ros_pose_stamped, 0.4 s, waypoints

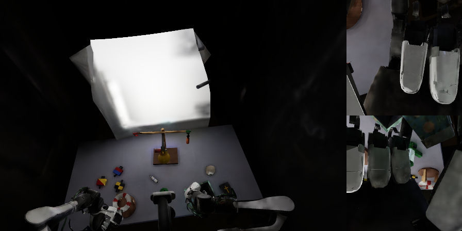R 175 -167 156, -48 14 -87, -87 -23 44, 63, tips 42 112 68, 44 24 76, 27 72 3, 40 72 -13, 54 69 -27. L 162 265 94, 7 -74 -67, -43 58 -69, 38, tips 30 -95 68, 27 -31 71, 28 -67 7, 43 -64 -4, 59 -60 -15. Camera -71 -33 1175, 65 -4 -76, -9 -100 -3
right_pose: {position: {x: 0.1751, y: -0.1671, z: 0.1557}, orientation: {x: 0.747, y: -0.613, z: -0.236, w: 0.102}}
right_gripper: {position: 0.0631}
right_thumb: {thumb_x: 0.0415, thumb_y: 0.1118, thumb_z: 0.0684}
right_index: {index_x: 0.0440, index_y: 0.0238, index_z: 0.0763}
right_middle: {middle_x: 0.0271, middle_y: 0.0719, middle_z: 0.0030}
right_ring: {ring_x: 0.0403, ring_y: 0.0721, ring_z: -0.0125}
right_little: {little_x: 0.0535, little_y: 0.0690, little_z: -0.0271}
left_pose: {position: {x: 0.1625, y: 0.2645, z: 0.0943}, orientation: {x: 0.217, y: -0.888, z: 0.401, w: 0.057}}
left_gripper: {position: 0.0383}
left_thumb: {thumb_x: 0.0296, thumb_y: -0.0950, thumb_z: 0.0679}
left_index: {index_x: 0.0272, index_y: -0.0308, index_z: 0.0706}
left_middle: {middle_x: 0.0276, middle_y: -0.0672, middle_z: 0.0067}
left_ring: {ring_x: 0.0428, ring_y: -0.0639, ring_z: -0.0044}
left_little: {little_x: 0.0593, little_y: -0.0598, little_z: -0.0146}

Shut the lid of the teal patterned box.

right_pose: {position: {x: 0.1768, y: -0.1665, z: 0.1478}, orientation: {x: 0.748, y: -0.612, z: -0.237, w: 0.102}}
right_gripper: {position: 0.0669}
right_index: {index_x: 0.0443, index_y: 0.0251, index_z: 0.0761}
left_pose: {position: {x: 0.1589, y: 0.2532, z: 0.0948}, orientation: {x: 0.284, y: -0.862, z: 0.415, w: 0.063}}
left_gripper: {position: 0.0430}
left_thumb: {thumb_x: 0.0296, thumb_y: -0.0938, thumb_z: 0.0677}
left_index: {index_x: 0.0273, index_y: -0.0315, index_z: 0.0704}
